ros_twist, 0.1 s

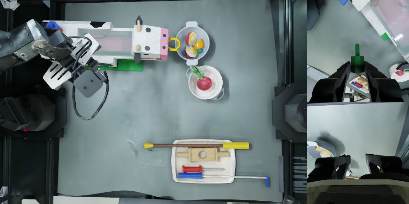R 373 -277 144, -49 19 -85, -10 -98 -16, 27. L 108 211 231, -20 -14 -97, 70 -71 -5, 24. Camera 9 3 859, 3 5 -100, 0 -100 -5

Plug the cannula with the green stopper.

right_twist: {linear: {x: 0.000, y: 0.000, z: 0.000}, angular: {x: 0.00, y: 0.00, z: 0.00}}
right_gripper: {position: 0.027}
left_twist: {linear: {x: 0.112, y: 0.076, z: 0.068}, angular: {x: -0.38, y: 0.40, z: 0.22}}
left_gripper: {position: 0.000}
